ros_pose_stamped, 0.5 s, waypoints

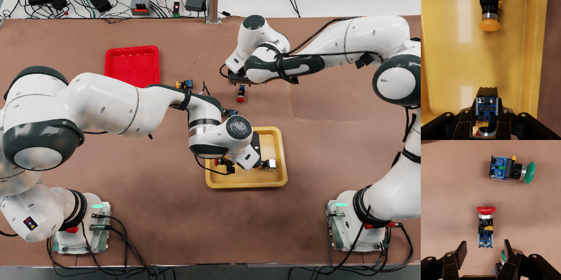R 535 -117 75, 0 0 -100, 11 99 0, 61. L 173 -41 82, 0 1 -100, -100 -3 0, 31. Camera -93 27 1032, 35 0 -94, -1 -100 -1
right_pose: {position: {x: 0.5350, y: -0.1171, z: 0.0755}, orientation: {x: -0.054, y: -0.999, z: 0.001, w: 0.001}}
right_gripper: {position: 0.0614}
left_pose: {position: {x: 0.1735, y: -0.0406, z: 0.0817}, orientation: {x: -0.717, y: 0.697, z: 0.003, w: 0.004}}
left_gripper: {position: 0.0309}

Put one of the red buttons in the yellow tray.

right_gripper: {position: 0.0617}
left_pose: {position: {x: 0.1782, y: -0.0446, z: 0.0440}, orientation: {x: -0.716, y: 0.698, z: 0.002, w: 0.003}}
left_gripper: {position: 0.0000}
